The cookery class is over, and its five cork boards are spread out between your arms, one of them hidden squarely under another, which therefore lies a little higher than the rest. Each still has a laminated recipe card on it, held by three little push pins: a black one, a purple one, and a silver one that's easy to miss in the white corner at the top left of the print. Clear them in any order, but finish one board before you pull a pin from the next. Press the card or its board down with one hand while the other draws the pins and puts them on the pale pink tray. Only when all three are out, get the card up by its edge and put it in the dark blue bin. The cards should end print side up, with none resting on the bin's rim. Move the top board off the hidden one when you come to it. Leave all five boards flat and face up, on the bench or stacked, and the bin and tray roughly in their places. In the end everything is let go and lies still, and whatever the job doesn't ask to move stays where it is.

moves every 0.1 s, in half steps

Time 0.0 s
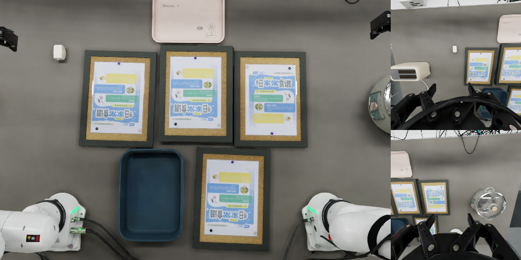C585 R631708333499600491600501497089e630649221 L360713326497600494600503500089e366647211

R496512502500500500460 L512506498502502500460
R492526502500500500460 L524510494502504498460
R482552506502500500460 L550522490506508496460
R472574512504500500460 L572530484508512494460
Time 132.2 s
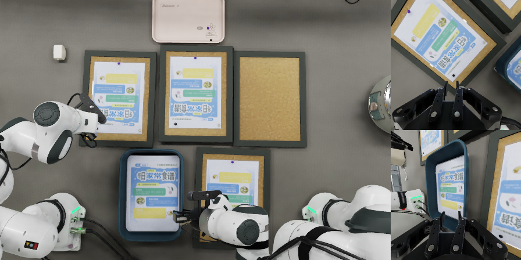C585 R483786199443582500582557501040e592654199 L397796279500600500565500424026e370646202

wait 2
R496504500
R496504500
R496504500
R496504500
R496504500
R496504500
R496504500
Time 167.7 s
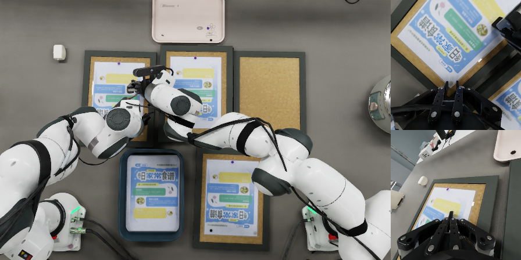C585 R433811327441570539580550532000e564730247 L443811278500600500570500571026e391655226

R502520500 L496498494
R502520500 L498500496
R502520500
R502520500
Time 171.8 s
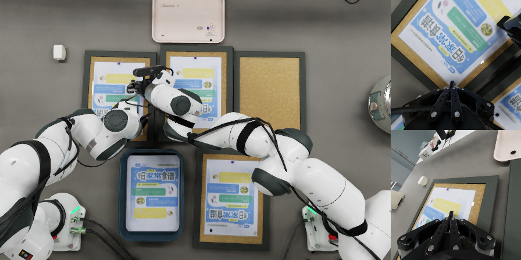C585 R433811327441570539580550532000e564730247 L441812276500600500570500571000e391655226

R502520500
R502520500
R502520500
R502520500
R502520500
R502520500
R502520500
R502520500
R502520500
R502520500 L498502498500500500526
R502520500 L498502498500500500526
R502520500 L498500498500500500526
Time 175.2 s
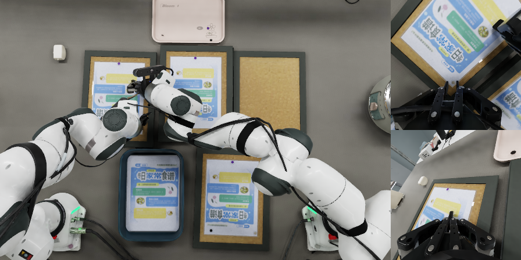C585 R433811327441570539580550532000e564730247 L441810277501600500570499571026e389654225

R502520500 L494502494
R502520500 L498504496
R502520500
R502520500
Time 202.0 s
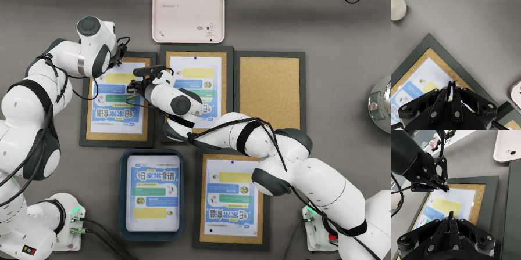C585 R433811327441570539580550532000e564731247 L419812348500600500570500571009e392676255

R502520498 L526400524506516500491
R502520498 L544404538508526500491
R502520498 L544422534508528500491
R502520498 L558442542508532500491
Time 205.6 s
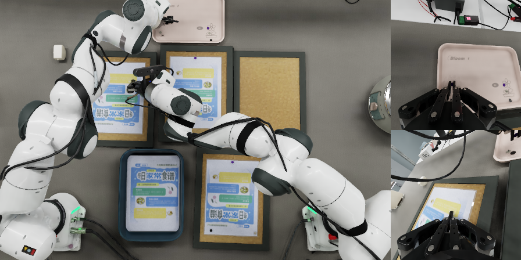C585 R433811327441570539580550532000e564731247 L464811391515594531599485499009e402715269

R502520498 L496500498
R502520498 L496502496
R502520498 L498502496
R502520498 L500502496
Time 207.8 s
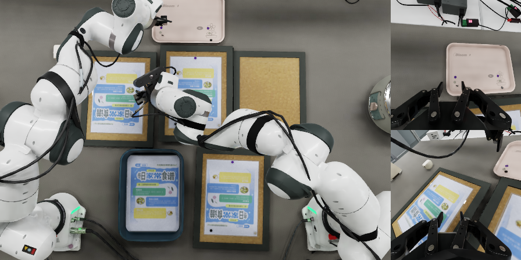C585 R445804318449580533577526558050e569705248 L457799382513595527599487499055e399696265

R498450468510472490500 L441490406494498500500
R498450468510472490500 L441488406494498500500
R500450466510472490500 L439488404
R502452464510468488500 L435488400494498500500
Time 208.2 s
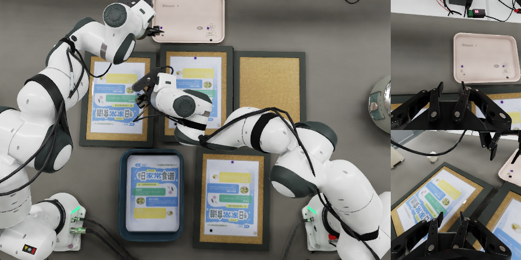C585 R446804315451582530571518568050e570703249 L450799372511596524599489500055e396685260

R500450468508474492500 L442488414
R502448468510474492500 L440486412
R504450468510472490500 L438484410496496498500
R504450466512468488500 L433486402496496498500
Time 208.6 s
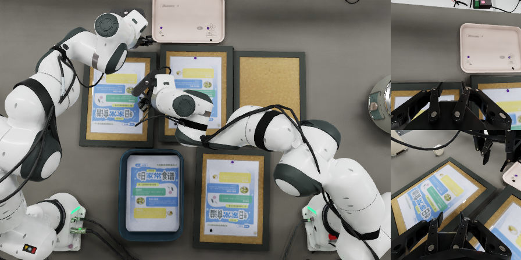C585 R448804313453584527565512575050e572701250 L444799363510597522599490500055e393678256

R500450468510474490500 L442486416
R500448470510474492500 L442484414496496498500
R502450470512472490500 L440484410496496498500
R504452468512468488500 L437484404496496498500
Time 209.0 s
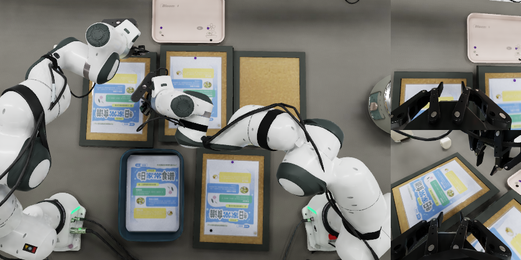C585 R450804309457587524555504584050e573699250 L436799352508598519600492501055e389670251

R502452472510474492500 L444484418498496496500
R502450474510474492500 L442484414496496496500
R504450474512472490500 L440484412496494496500
R506452472514468488500 L435484404496494496500
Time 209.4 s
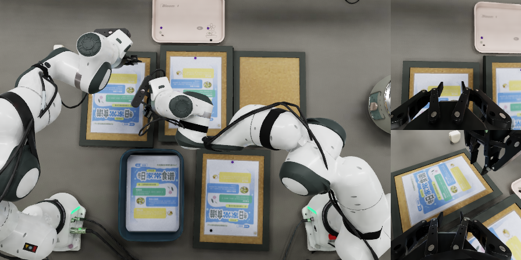C585 R452804307460589522544498590050e575698251 L429799342507599516600493501055e386665246

R502450474512474492500 L446484420498494496500
R502452474510472492500 L444484416498494496500
R504452474512470492500 L442482412498494496500
R504454474512468490500 L439484404498494496500
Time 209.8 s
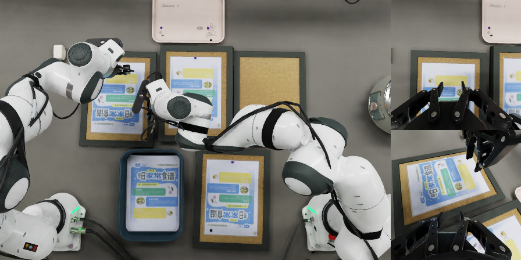C585 R453805304463591520534493594050e575696251 L423799334506599513600494502055e383661241

R502452480510474494500 L446484420498494496500
R500456480510474494500 L444484416498494496500
R500460482510472492500 L442484414498494496500
R500464482512470492500 L437486406498492498500
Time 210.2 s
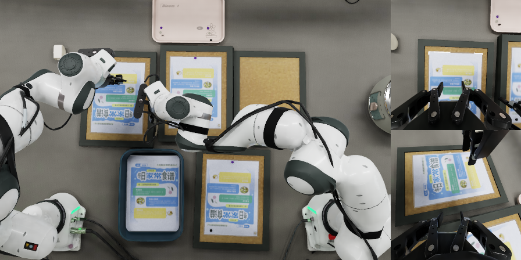C585 R456806302467593518520489597050e576696251 L415799322505599510600495502055e380656235

R496462484510476494500 L446486422500492496500
R488470490510480498500 L446486418500492496500
R482478494508482500500 L442488416500494496500
R478486498508482500500 L436490408498494498500
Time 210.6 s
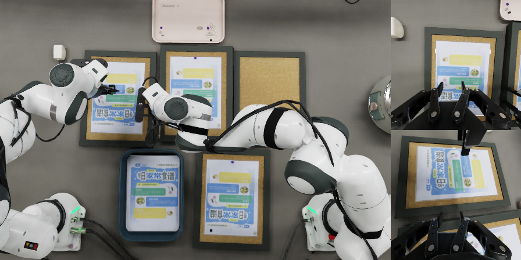C585 R457807300470594517510486598050e576696252 L408800312504600507600496503055e377653229

R476486498506486502500 L446490422500494498500
R468488502506490504500 L448502426500492498500
R462486506506494506500 L452510434502492496500
R458484510506494506500 L454518438502492496500
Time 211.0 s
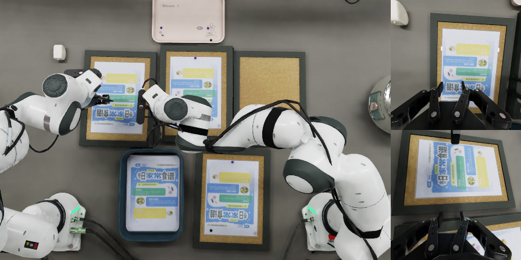C585 R458810300471594516507485599050e576697252 L402802303503600505600497504055e375651225

R460482510506496506500 L460514450502494496500
R462476510506496506500 L468516462502494498500
R464470510506496506500 L476516474504494498500
R466466508506496506500 L480518480504494498500
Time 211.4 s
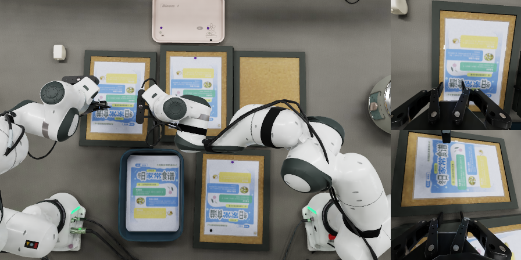C585 R457812300471594516506486599050e575699252 L400805299503600504600497504055e375651225

R466466506506496506500 L480520484504494498500
R466466506506496508500 L482520488504494498500
R470470504504498506500 L484522490504494498500
R480480504 L484522492502494498500
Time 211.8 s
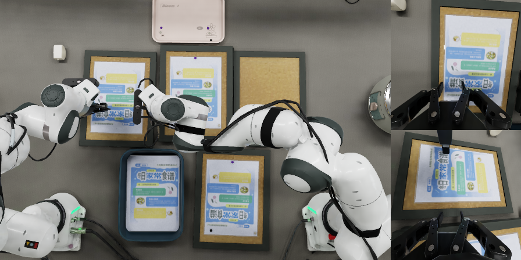C585 R453808301468593517504483599050e575700252 L399807297503600504600497504055e375652226

R490490504 L484524492502494498500
L484524494502494498500
L484520496504494498500
R504504498 L484514498504494498500
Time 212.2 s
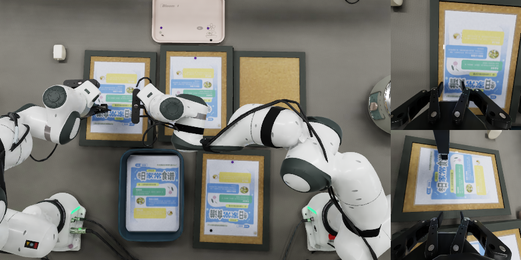C585 R452808301468593517504483598050e575700252 L399810297503600504600497504055e376653229

R504502498 L486508498504494498500
R502498496 L484504498504494498500
R500498496 L486502498504494498500
R502498496 L486502498504494498500
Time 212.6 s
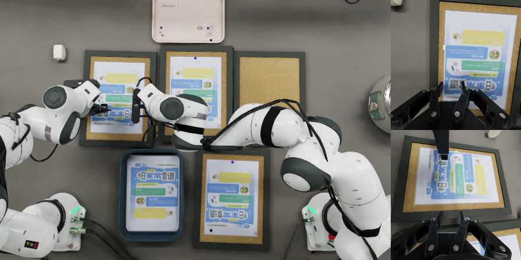C585 R452808301468593517505484599050e575701253 L399810297503600505600497504055e376653229

L486502496502494498500
L488502494
L492500494
hold
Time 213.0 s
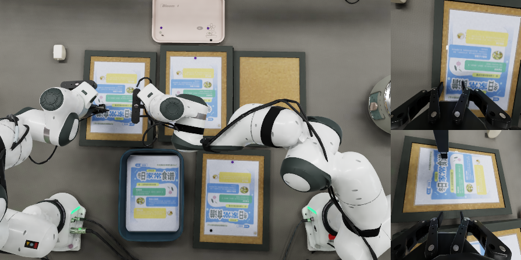C585 R452808301468593517505484599050e575700253 L397811297504600506600496506055e376653229

hold
L502496500
L502496500
L502496500
L502496500
R502496502 L502496500
R502496502 L502496500
R502496502 L502496500
R500496502 L502496500
L502496500
L502496500
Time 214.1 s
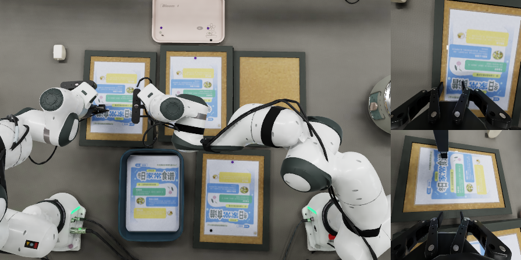C585 R452808301468593517505484599050e575700253 L397811296504600506600496507055e376653229

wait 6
L502502498
R500502500
L502504498
R498502498 L502504498
R498504498 L502506500
R496504498 L502508500
R496506498 L502510502
R494508498 L502512502
R494508498 L502514502
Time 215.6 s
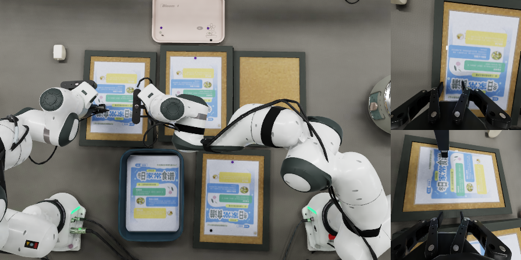C585 R453808301468593517505483598050e575700252 L397811297504600506600496506055e376653229

R494510498 L502516502
R492512498 L502518502
R492512498 L502520502
R492514500 L502522502
R492514500 L502524502
R492516500 L502524504
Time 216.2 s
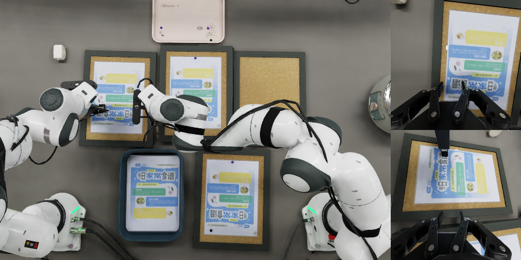C585 R453809301468593518505483598050e575700252 L397811297504600506600496506055e376653229

R492516500 L502524504
R490516500 L502524504
R490516500 L502524506
R488514500 L502524506
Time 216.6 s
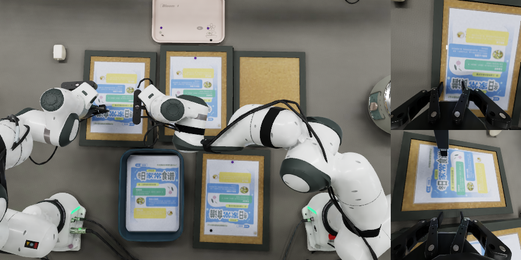C585 R453809301469593518505483598050e575700252 L397812296504600505600496506055e376653230

R488516498 L504522508
R488516498 L504518510
R488514500 L504514510
R488514500 L504512512
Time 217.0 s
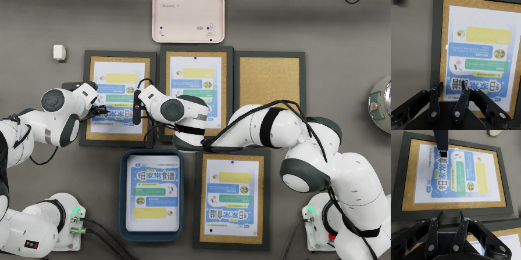C585 R453810301469593518505483598050e575700252 L397813296504600505600496506055e376654231

R488514500 L504510510
R488512500 L504508510
R488510502 L504506508
R490504506 L502502506
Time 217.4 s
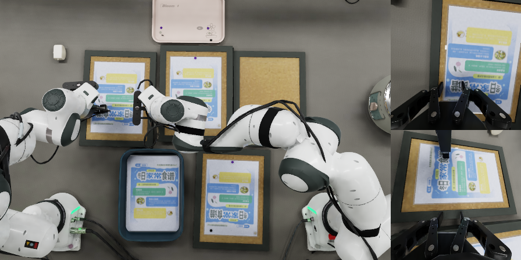C585 R453811300468593517505484599050e574701252 L398814297504600506600496506055e377654232

R494502506
R496502504
hold
hold
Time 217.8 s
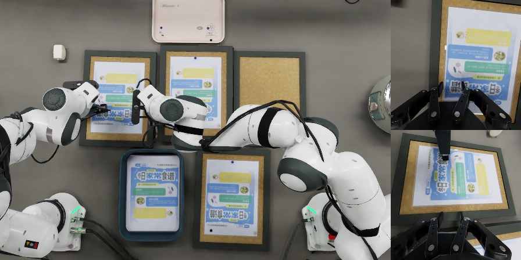C585 R451811301467593518506483598050e574703252 L398814297504600506600496506055e377655233

R504502500
R504502498
R504502498
R504502498
R504502498
R504502498
R504502498
R504506498 L500500498
R504510498 L502500498
R504512498 L504500498
R504516498 L506500498
R504518498 L508500498
R504522498 L510502498
R504524500 L512502500
R504528498 L514502502
R504528498 L514502504
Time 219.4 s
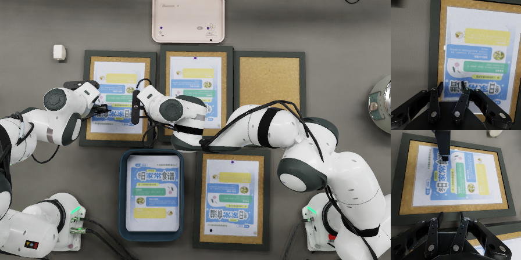C585 R451811301467593518505483598050e574703252 L399814297504600506600496506055e377655233

R504530498 L514502506
R504528498 L514502508
R504528498 L512502508
R504530498 L512502508
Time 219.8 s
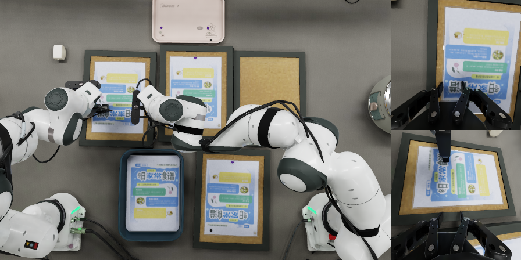C585 R451811301467593518505483598050e574703252 L400814298504600506600496505055e378655233

R504528498 L512502510
R504528498 L512502510
R504530498 L512502510
R504530498 L512502510
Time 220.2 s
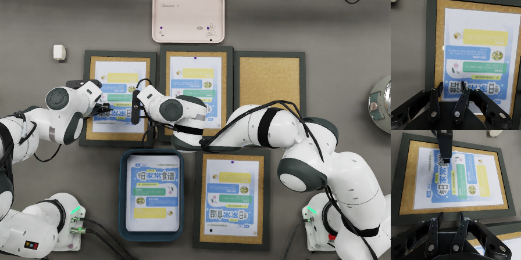C585 R451811301467593518505483598050e574703252 L401814299504600506600495505055e378655233

R504528498 L512502508
R504528498 L512502508
R504528498 L512502508
R504530498 L512502508
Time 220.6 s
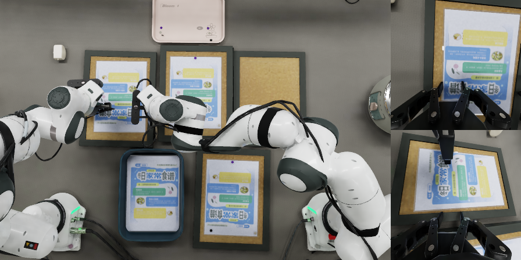C585 R451811301467593518505483598050e574703252 L402814299504600507600495505055e378655234

R504528498 L510502508
R504528498 L510502508
R504528498 L510502510
R504530498 L510502510
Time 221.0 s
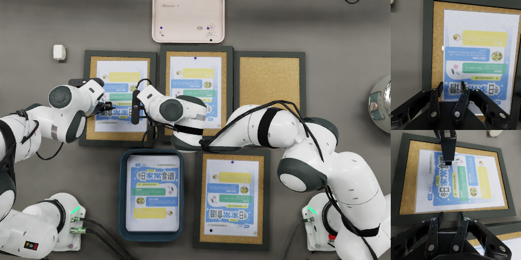C585 R451811301467593518505483598050e574703252 L403814300505600507600495505055e379656234

R504528498 L510502510
R504528498 L510502510
R504528498 L510502510
R504528498 L508502508
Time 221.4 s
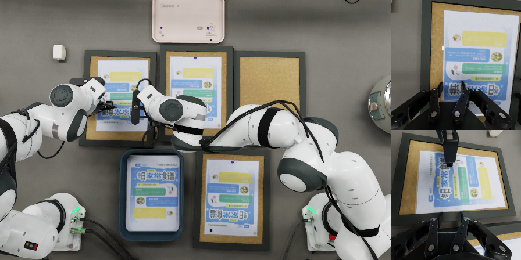C585 R451811301467593518505483598050e574703252 L404814301505600506600495505055e379656234

R504530498 L508502508
R504528498 L510502508
R504530498 L510502508
R504528498 L512502508
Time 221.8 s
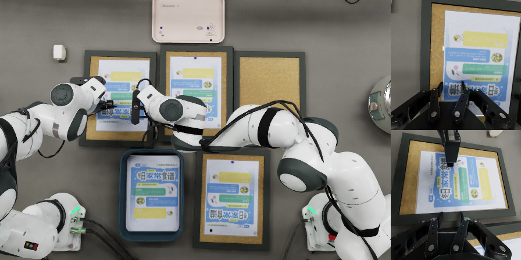C585 R451811301467593518505483598050e574703252 L404814301505600506600495505055e379656235

R504528498 L512502508
R504528498 L510502506
R504530498 L510502504
R504528498 L510502502
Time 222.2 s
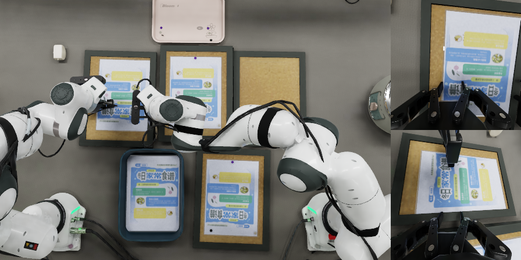C585 R451811301467593518505483598050e574703252 L404814302505600506600495505055e379656235

R504528498 L510502502
R504530498 L510502502
R504528498 L510502502
R504528498 L510502502
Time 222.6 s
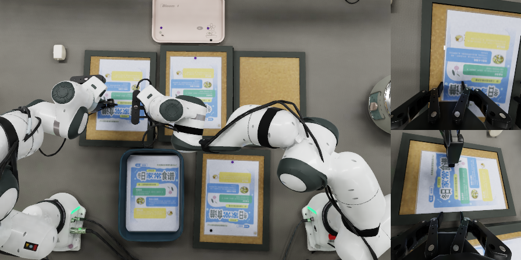C585 R451811301467593518505483598050e574703252 L404814302504600505600496507055e380656235

R504528498 L510502502
R504528498 L510502502
R504530498 L510502502
R504528498 L510502502
R504528498 L510502502
R504528498 L510502502
R504528498 L510502500
R504528498 L512500500
R504528498 L514498500
R504528498 L514498500
R504528498 L516494500
R504528498 L516490500
R504528498 L518484500
R504530498 L520478500
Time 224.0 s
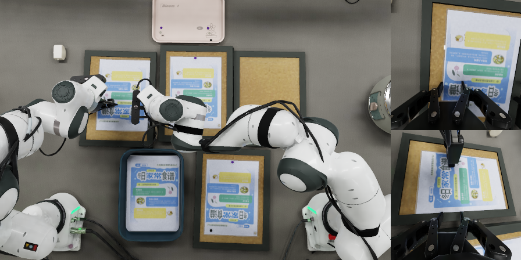C585 R451811301467593518505483598050e574703252 L404814302504600505600496507055e380656235

R504530498 L520472500
R504530498 L520466500500502498500
R504530498 L522460500496502494500
R504528498 L522454500494504492500
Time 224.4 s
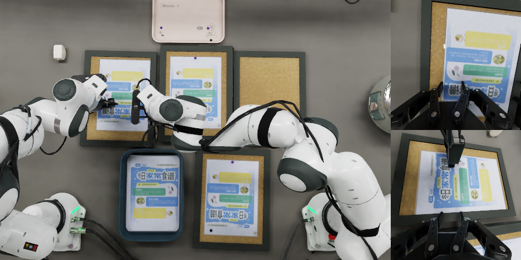C585 R451811301467593518505483598051e574703252 L405814302503600502600496508055e380656235

R504528498 L524448500490504486500
R504528498 L526444500488504482500
R504528498 L528444500486506478500
R504528498 L528446500484506478500
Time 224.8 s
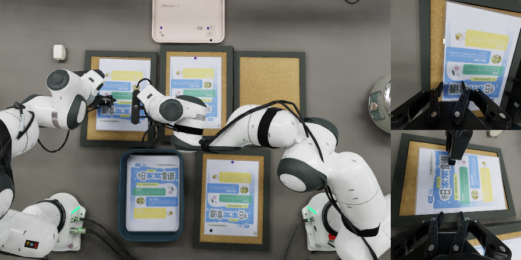C585 R451811301467593518505483598051e574703252 L405810302509599494599491508055e378656234

R504528498 L530448500484506476500
R504528498 L530450500484506474500
R504528498 L532454500484508474500
R504528496 L532456500484508472500
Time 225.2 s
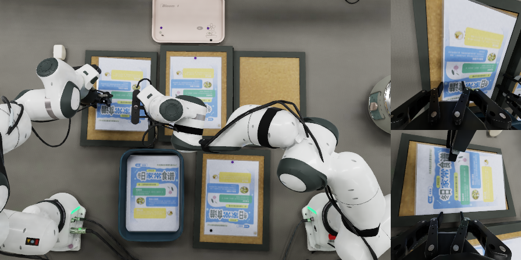C585 R451811301468593518505483598051e574703252 L406807302518597484598483508055e375655235

R504528496 L532458500486512472500
R504528496 L534462498488516472500
R504528496 L534466498490520472500
R504528496 L534470496492522472500
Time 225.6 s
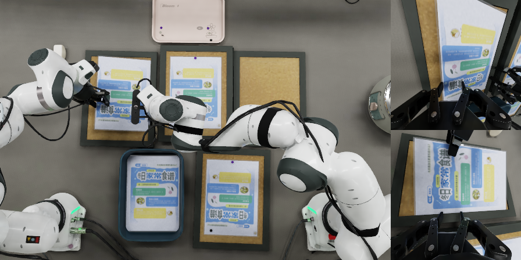C585 R451811301468593518505483598051e574703252 L406802301526593476596474502055e373655235

R504528496 L534472496494524472500
R504528496 L532474496496524472500
R504528496 L534472498498524472500
R504528496 L534470498498522470500
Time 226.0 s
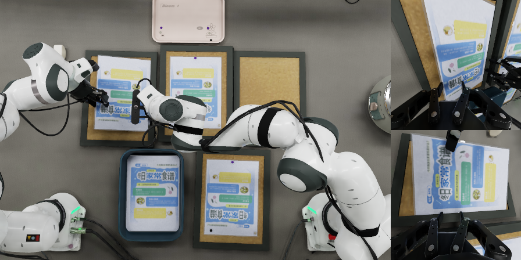C585 R451811301468593518505483598051e574703252 L407800301530591470594466493055e372656236

R504528496 L536464498500518470500
R504528496 L536460500500514468500
R504528496 L534454502504508470500
R504528496 L518450506506502474500
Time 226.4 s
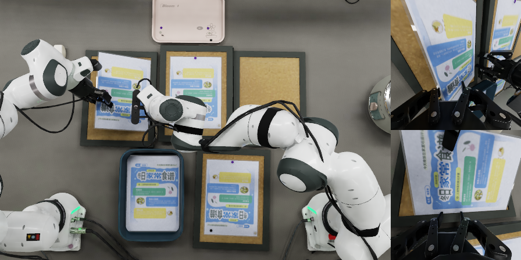C585 R451811301468593518505483598051e573703252 L413795300540585466588454487055e371656236

R504528496 L508442508510492476500
R504528496 L504432506514486476500
R504528496 L508422502520482480500
R504528496 L510416494524478484500
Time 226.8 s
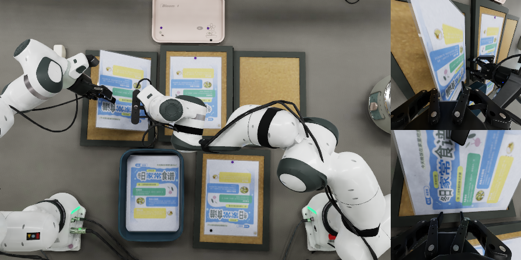C585 R451811301468593518505483598051e573703252 L418789303551581472583445492055e370654233

R504528496 L512420486526474488500
R504528496 L510428484528472494500
R504528496 L506442484528474498500
R504528496 L504452484526476502500
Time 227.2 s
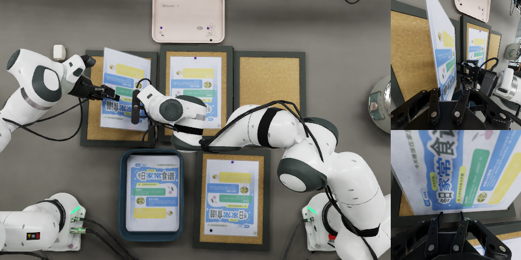C585 R451811301468593518505483598051e573703252 L424780303558580486581441497055e371650222

R504528496 L498466486522480502500
R504528496 L494476488520484504500
R504528496 L486482490516488504500
R504528496 L480488494512492504500
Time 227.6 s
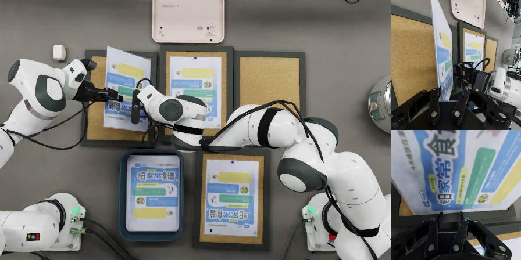C585 R451811301468593518505483598051e573703252 L428777302559581493581441498055e372648216

R504528496 L474488496510494504500
R504528496 L472490498510494504500
R504528496 L472490498510494504500
R504528496 L472490496510494504500
